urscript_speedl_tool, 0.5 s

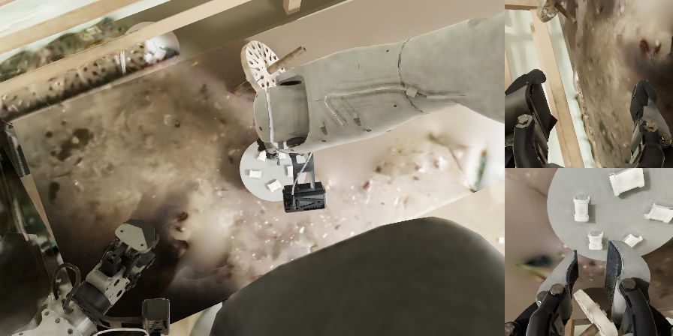R 58 920 208, 1 100 0, -99 1 -12, 24. L -171 854 41, 55 43 72, -9 89 -46, 74. Camera 981, 0 98 19, 100 0 0

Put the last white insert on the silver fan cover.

speedl(in_tool([-0.046, -0.171, -0.112, 0.00, 0.00, 0.00]), a=5) # right
rq_move(146) # right
speedl(in_tool([0.000, 0.000, 0.000, 0.00, 0.00, 0.00]), a=5) # left
rq_move(98) # left
